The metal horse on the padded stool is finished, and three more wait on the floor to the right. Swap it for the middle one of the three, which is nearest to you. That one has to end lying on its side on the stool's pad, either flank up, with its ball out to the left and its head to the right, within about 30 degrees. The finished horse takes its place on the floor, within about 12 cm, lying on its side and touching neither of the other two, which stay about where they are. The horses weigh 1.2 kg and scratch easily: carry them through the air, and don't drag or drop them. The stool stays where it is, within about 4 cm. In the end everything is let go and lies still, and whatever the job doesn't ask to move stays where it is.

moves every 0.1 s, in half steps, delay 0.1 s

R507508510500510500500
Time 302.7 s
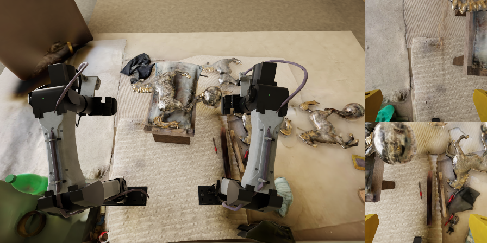C562 R553644345499588547600500502094 L423644344500588548600500500094

R512518518500518500500
R524530532499534503500
R533538538498546504500
R538542542498554504500
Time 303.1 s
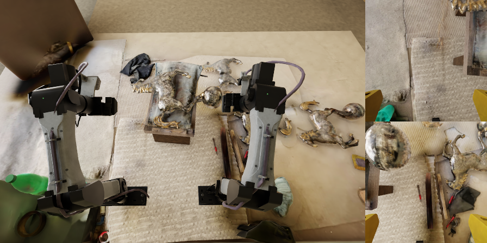C562 R556647349503588547600500494094 L423644344500588548600500500094

R540542541498558504500
R540542541499558503500
R539542539499558503500
R540542538499558503500
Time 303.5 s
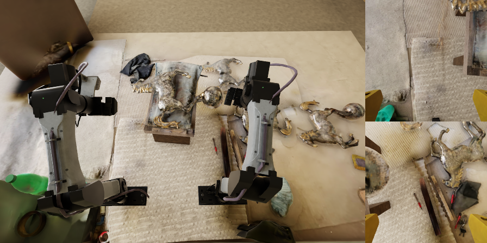C562 R562654356514589544595501468094 L423644344500588548600500500094

R542540537501560502500
R545540537501560502500
R546540536501560502500
R549540537504560502500
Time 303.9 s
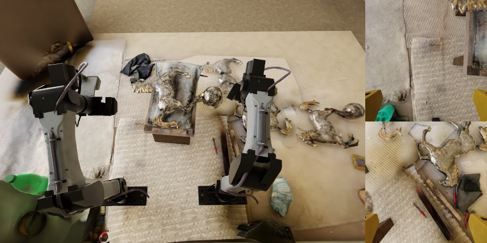C562 R568662362523590537582502443094 L423644344500588548600500500094

R553536539506562501500
R558536538506562498500
R564534541508562497500
R568532543511562498500
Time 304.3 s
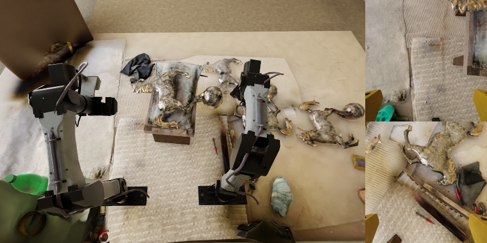C562 R574673367530592526564501424094 L423644344500588548600500500094

R568532543512562497500
R550516531511546495500
R549518529511544495500
R555522535511546495500
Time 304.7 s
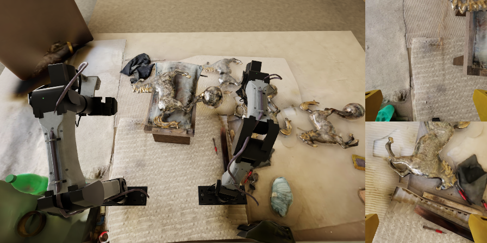C562 R582682372535592517543500410094 L423644344500588548600500500094

R553520534511540495500
R552532530508542494500
R554534533510542493500
R554532533510540493500
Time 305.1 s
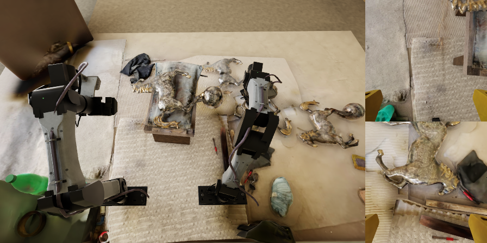C562 R588690375538592511526501403094 L423644344500588548600500500094

R558540528508542494500
R559542530508542494500
R560546532510542493500
R559550530507540493500
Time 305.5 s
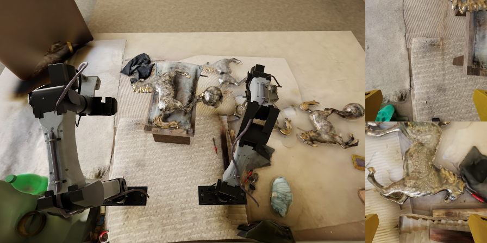C562 R595700379539592503508500400094 L423644344500588548600500500094

R554546526507536493500
R550538524507532493500
R543528521509528492500
R538518520509524492500
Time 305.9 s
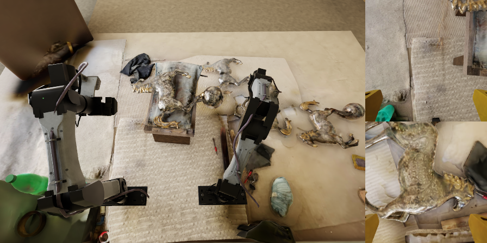C562 R601710381538592497492500400094 L423644344500588548600500500094

R534512518507520493500
R533508516506516491500
R531508513504514492500
R527506511504514492500
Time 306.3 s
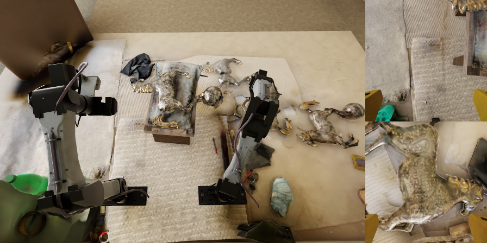C562 R604714383538592495485501401094 L423644344500588548600500500094

R527504511504512492500
R525504512504512492500
R528506512504512492500
R524502510504510492500
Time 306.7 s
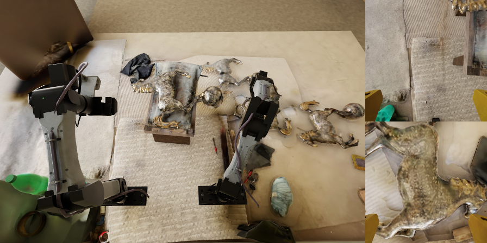C562 R605717383538592494481502402094 L423644344500588548600500500094

R522496507504508492500
R520490508504508492500
R518490509504506492500
R518490509504506492500
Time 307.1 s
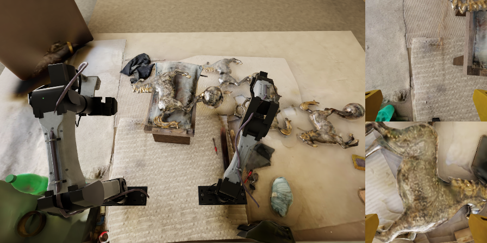C562 R606718383538592494479502402094 L423644344500588548600500500094

R517492508503506493500
R517492508503506493500
R517492508503506493500
R517492508503506493500
R517492508503504493500
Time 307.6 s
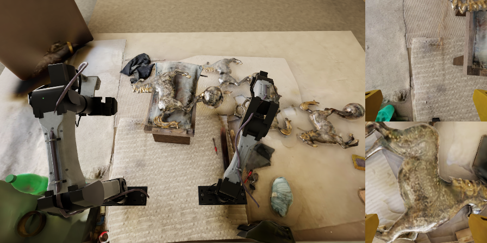C562 R606717384539592494479503402094 L423644344500588548600500500094

R515494504503504493500
R511494502501504494500
R511494502501504494500
R511494502501502494500
R511494502
R509496503
R509496503
R509496503
R509496503
R509496503
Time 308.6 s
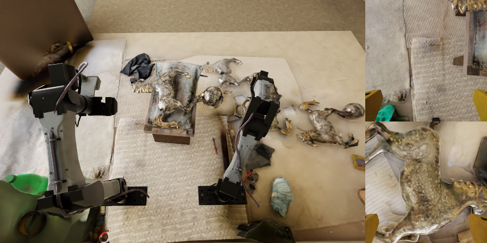C562 R607717384540592494478503402094 L423644344500588548600500500094

R509496503
R507496503
R505496504
R504498502
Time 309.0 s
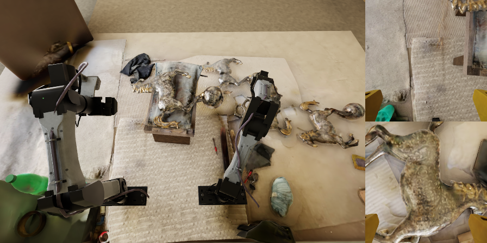C562 R607717384541591494478503403094 L423644344500588548600500500094

R504498502
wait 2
R511516502500504500500
R519532504
R529556504500506500500
R534570501500506500500
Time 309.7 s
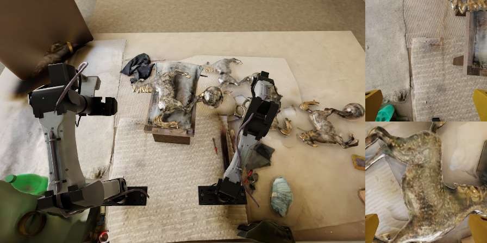C562 R610720385541591494477504403094 L423644344500588548600500500094

R524548500
R523546499
R527548504502502499500
R530558501
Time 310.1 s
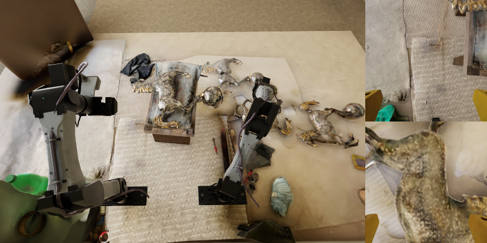C562 R614730385541591493473505404094 L423644344500588548600500500094

R527562494
R517542493
R513532498
R511526502
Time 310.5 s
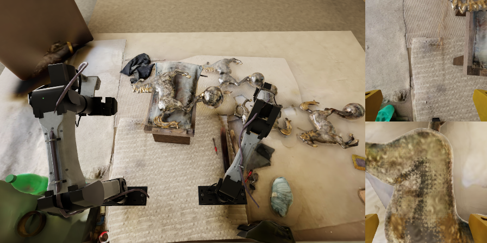C562 R619739384541591492471505405094 L423644344500588548600500500094

R511528502
R510530500
R501526502498496504500
R498526501499496506500
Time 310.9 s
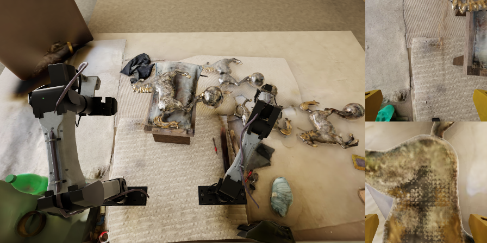C562 R622742384543590492471505404094 L423644344500588548600500500094

R497526502499494506500
R497530502500496507500
R497534502500496507500
R495536503500496507500
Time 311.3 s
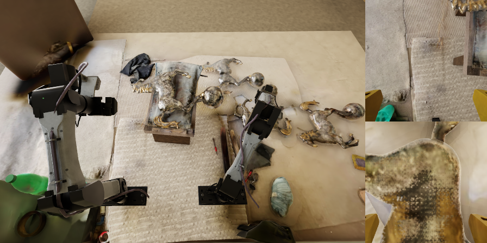C562 R623743384544589492471505404094 L423644344500588548600500500094

R492532503500496507500
R488530503501496509500
R485528503501496509500
R483526504500496510500
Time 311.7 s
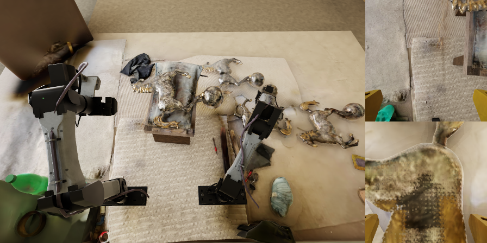C562 R625744383545589491472505404094 L423644344500588548600500500094

R482526502500496510500
R483526504501496509500
R483526504501496509500
R482526502501496509500
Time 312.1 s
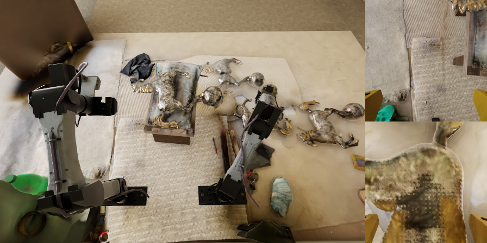C562 R625744383545589491472505404094 L423644344500588548600500500094

R482526502501496509500
R482526502501496509500
R482526502501496509500
R482526502501496509500
R484526501498494511500
R486524500495494511500
R487522502493492512500
R488520501491492511500
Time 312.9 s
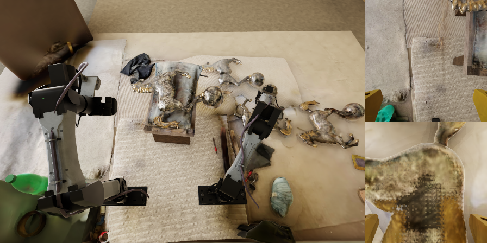C562 R625744384544589491473503404094 L423644344500588548600500500094

R488518501491492511500
R490516500491490511500
R493512500491490508500
R493510500490490510500
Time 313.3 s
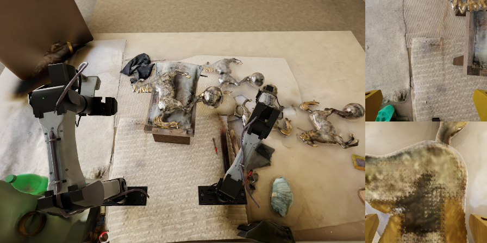C562 R625745384542590488476498403094 L423644344500588548600500500094

R494508499490492510500
R497504499491492508500
R498502501496492505500
R498500501498494504500
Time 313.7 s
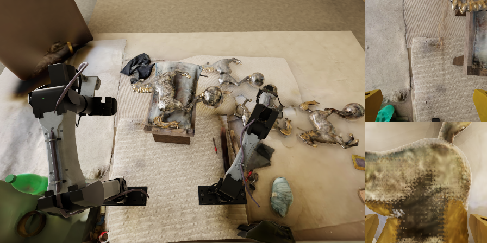C562 R625746383540590485479493403094 L423644344500588548600500500094

R496496498498496504500
R496496498
R496496498
R496496498
R496496498
R497496499
R497496499
R497496499
R497496499
R497496499
R496496498
R496496498
R497496499
R497496499
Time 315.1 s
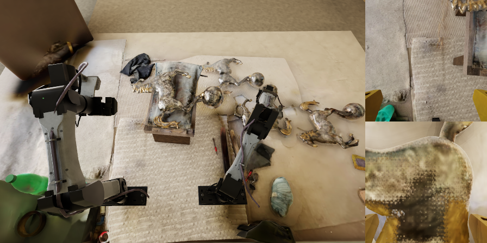C562 R624747384540590485480492402094 L423644344500588548600500500094

R498496501
R498496501
R500496500
R500496500
R500496500
R500496500
R500496500
R500496500
R500496500
R500496500498500501460
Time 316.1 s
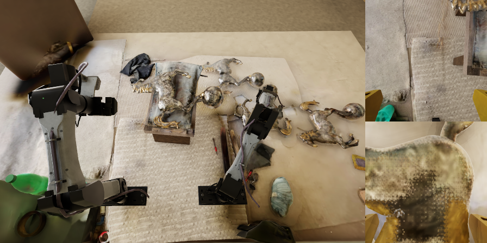C562 R624747384540591485481492402094 L423644344500588548600500500094

R500496500498500501460
R500494507502500499460
R500496507503500498460
R501496504502500499460
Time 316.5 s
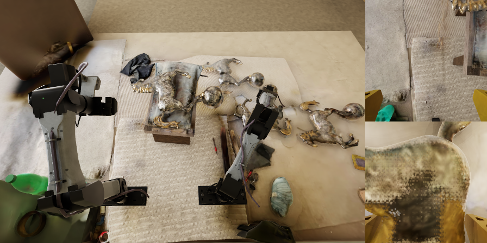C562 R624747383539591483481490402085 L423644344500588548600500500094

R514464520509502492490
R526434535516504484490
R526436535516504484490
R526436535517504486490
R526436535517504486490
R525436534517504486490
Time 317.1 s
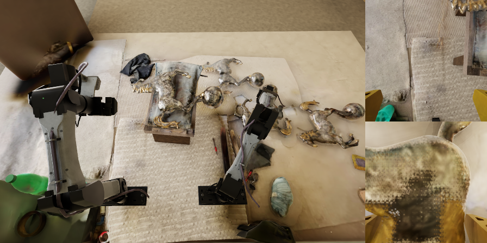C562 R624747383539591484481490402085 L423644344500588548600500500094

R525436534517504486490
R525436534517504486490
R525436534517504486490
R525436534517504486490
R525438534517504486490
R525438534517504486490
R528428537518504483490
R533414541519504482490
R536400546521504478490
R538390545523504477490
R533396533520504479490
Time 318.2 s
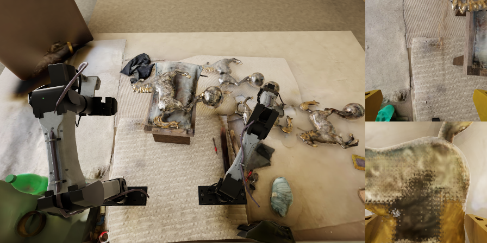C562 R626744386541590487481494402085 L423644344500588548600500500094

R529396529516504482490
R528390527516504482490
R529384529516504482490
R529378529516504482490
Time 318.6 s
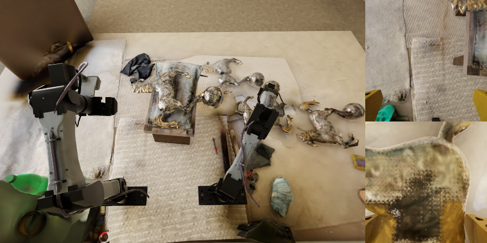C562 R626744386541590487481494402084 L423644344500588548600500500094

R531374532518504480490
R533380533520504479490
R530386530520504479490
R529392529518504480490
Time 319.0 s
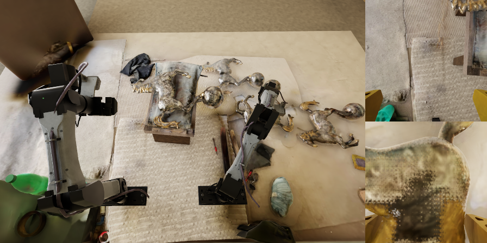C562 R626742386541590487481494402084 L423644344500588548600500500094

R528392527518504480490
R528392527518504480490
R528392527518504480490
R528392527518504480490
R528392527518504480490
R527394525516504482490
R523402523516504484490
R519420521513504487490
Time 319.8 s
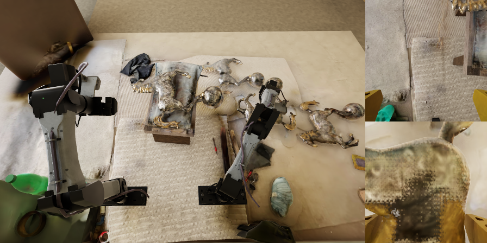C562 R628737387544589489481497402084 L423644344500588548600500500094

R512440518510502490490
R509450513510502493490
R506456513508502494490
R506456513508502494490
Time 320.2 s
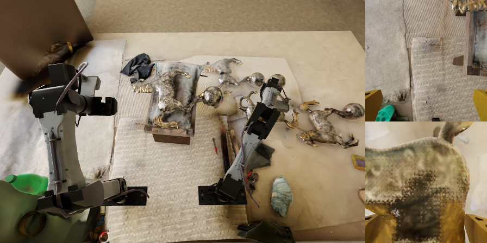C562 R629734388546588490480499402084 L423644344500588548600500500094

R505436504512502492490
R503416498515502490490
R500392486513504491490
R501378480510504493490
R512376468508506494490
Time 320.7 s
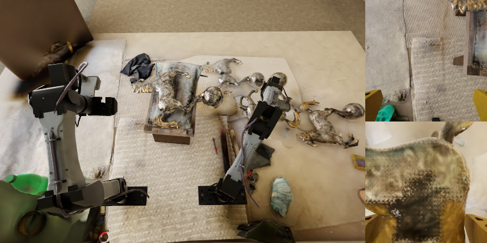C562 R628727387547588492480502402084 L423644344500588548600500500094

R521386452504508495490
R538414435499508498490
R551440426496508501490
R551460429494506502490
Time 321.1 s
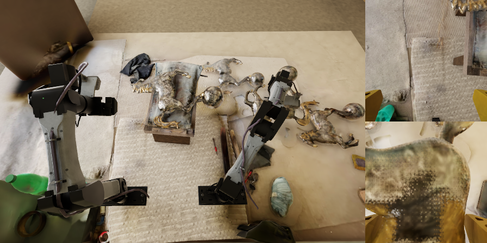C562 R632712381549587493477505403084 L423644344500588548600500500094

R550476427493504505490
R546482430495502503490
R546482432495500503490
R531478457
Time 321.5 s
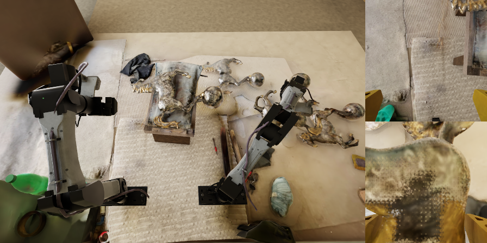C562 R642711369546588486471500404084 L423644344500588548600500500094

R533474456
R535474452504498502490
R538474442
R527476455
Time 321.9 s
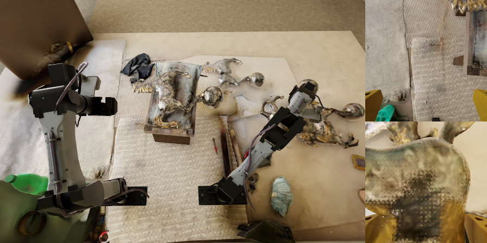C562 R649711360545588484469499405084 L423644344500588548600500500094

R530480445501498502490
R530482441501500504490
R533484439
R524482454
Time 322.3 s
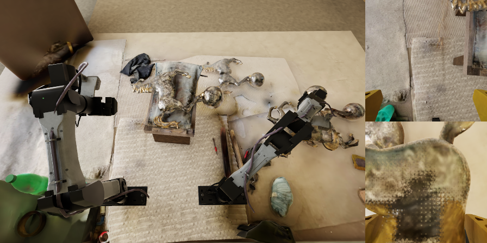C562 R655711350544588482466497406084 L423644344500588548600500500094

R523482448502498503490
R522480444
R526480439505498504490
R517480454505496504490
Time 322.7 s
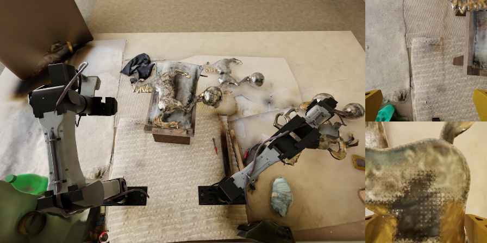C562 R661712339543588479464495407084 L423644344500588548600500500094

R518482449505498504490
R518484444505498504490
R520486438505496504490
R514484454505496504490
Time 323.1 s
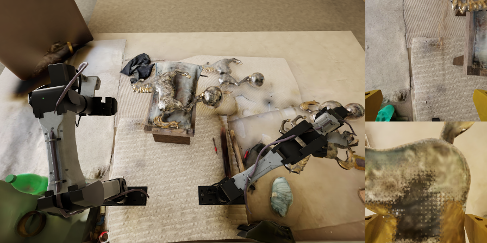C562 R666712328541588477461494408084 L423644344500588548600500500094

R513484448505496504490
R510484444507496503490
R512486439508496504490
R508486456508496504490
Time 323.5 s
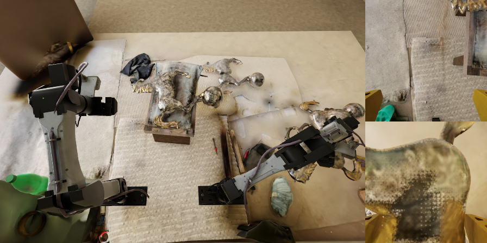C562 R670712317539589475459493409084 L423644344500588548600500500094

R509486450507496503490
R507488447507496503490
R504488439508496504490
R501488456508494504490
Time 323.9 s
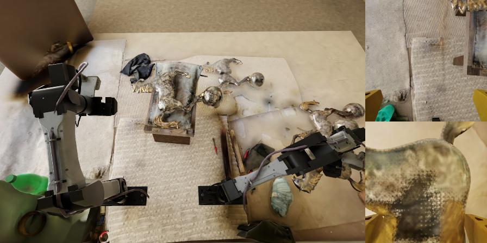C562 R672713306538589473456492410084 L423644344500588548600500500094

R502488450508496504490
R503488447509496503490
R501488441509494503490
R501488458509494503490
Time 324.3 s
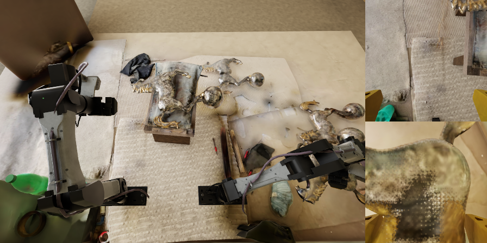C562 R674713294535589471454490412084 L423644344500588548600500500094

R497492453509494503490
R498498451509494503490
R494504446511494505490
R494502463512494504490
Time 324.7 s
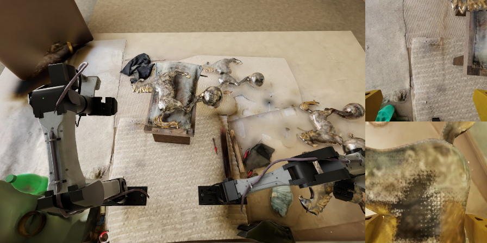C562 R675714282533589470451489413084 L423644344500588548600500500094

R496520469511494502490
R499540477511494502490
R497554478512492504490
R494574492512492507490
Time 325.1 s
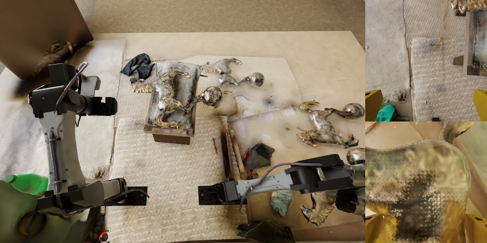C562 R676716272534589468449489415084 L423644344500588548600500500094

R491590501513492508490
R488600508512492511490
R484608516513492515490
R478608517512492518490
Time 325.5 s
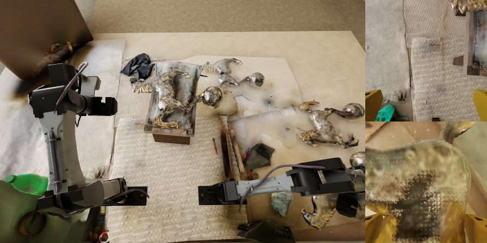C562 R679720268538587468448492415084 L423644344500588548600500500094

R475602517512492518490
R477590516513492515490
R481580515512492514490
R482578517512492514490
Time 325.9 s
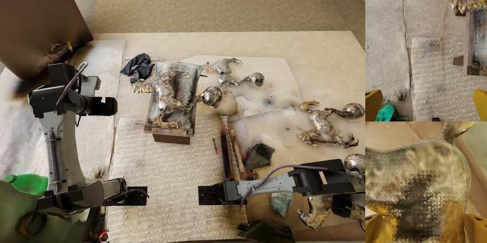C562 R678726268536588468448491415084 L423644344500588548600500500094

R482580517512492514490
R481582515513492515490
R480580516513494515490
R481572515512494514490
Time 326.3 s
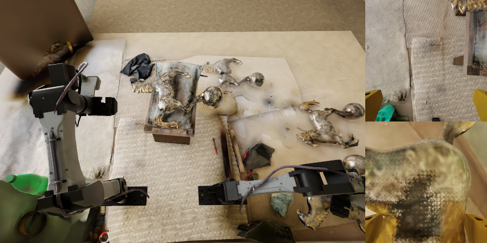C562 R678729268536588468448490415084 L423644344500588548600500500094

R482564517512494511490
R485556517512494511490
R484554518512494511490
R481556518513494513490
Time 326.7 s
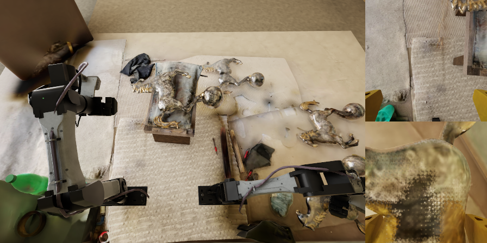C562 R678731268535588468448490415083 L423644344500588548600500500094

R481556518513494513490
R481556518513494513490
R481556518513494513490
R481556518513494513490
R482550517512494511490
R486536515508494509490
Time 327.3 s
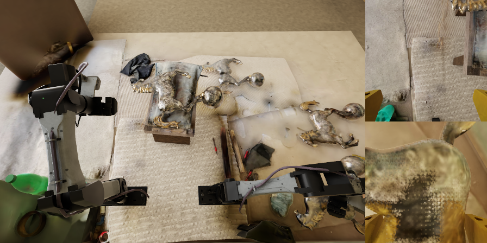C562 R677735268533590471449491414083 L423644344500588548600500500094

R491518511505496504490
R497506509
R497504507
R497504507
R496504508
R496504508
R496504508
R496504508
R496504508
R497504507
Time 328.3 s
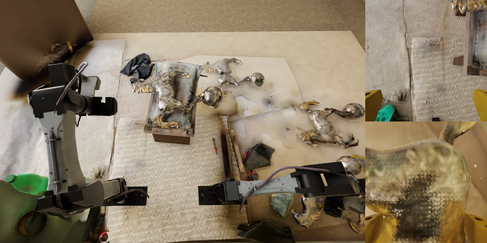C562 R676738269531591472450491414083 L423644344500588548600500500094

R499502506
R501498504
R501498504
R501498504
